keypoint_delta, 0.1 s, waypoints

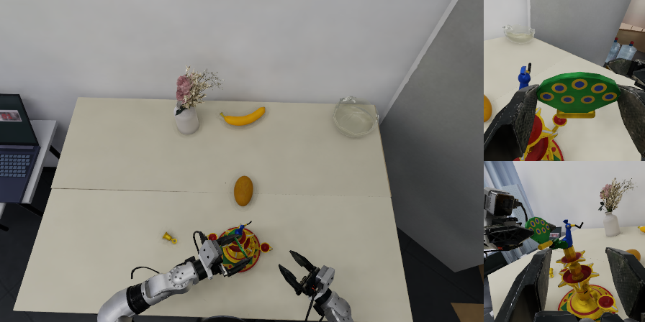R 104 901 171, -71 -18 68, 62 30 73, 45. L -15 884 201, 87 13 48, 49 -17 -85, 64. Camera 1107, -1 89 46, 100 2 0

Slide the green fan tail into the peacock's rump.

R506494505501513504499505497 L495499503477517541514498471
